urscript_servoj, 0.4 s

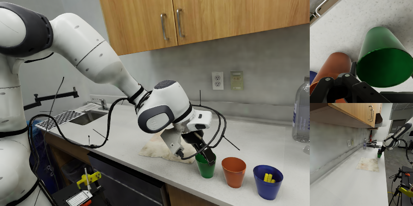R joints -5 13 -13 -136 13 170 -9, 561 -194 78, 33 -11 -94, 33 94 1, 78. Camera 141 -564 514, 51 80 -32, 80 -58 -17
servoj([-0.0872, 0.2338, -0.2205, -2.3757, 0.2210, 2.9596, -0.1643])
rq_move(27)

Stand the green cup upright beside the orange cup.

servoj([-0.0791, 0.2430, -0.2292, -2.3739, 0.2091, 2.9629, -0.1538])
rq_move(0)
